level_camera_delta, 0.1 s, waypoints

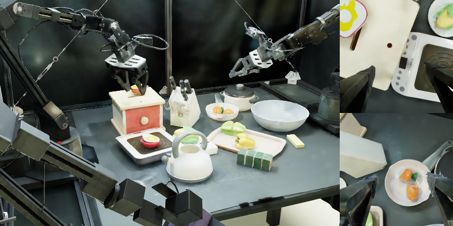R 226 416 1315, -73 57 38, 58 22 78, 60. L -109 420 1169, 31 92 23, 72 -7 -69, 60. Camera 580, 0 39 92, 100 0 0

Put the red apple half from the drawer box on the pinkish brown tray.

R515498546500513500500 L491489546500496506500
